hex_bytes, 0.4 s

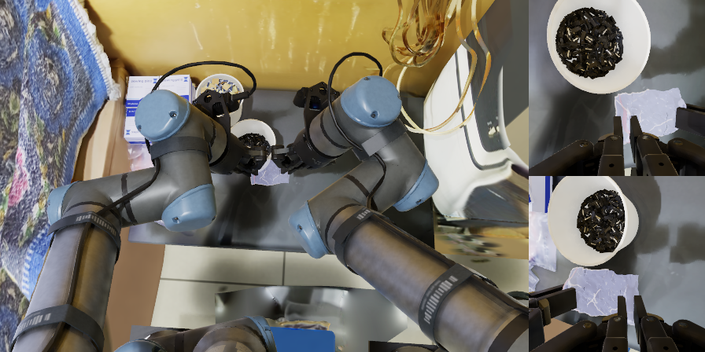R 27 887 317, -37 93 1, 93 37 7, 8. L -45 888 313, 37 93 6, 93 -37 4, 8. Camera 1014, -2 95 32, 100 2 0

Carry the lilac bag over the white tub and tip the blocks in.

7558958AE80A7AF823FE87527F58E48047AE7E9FE8
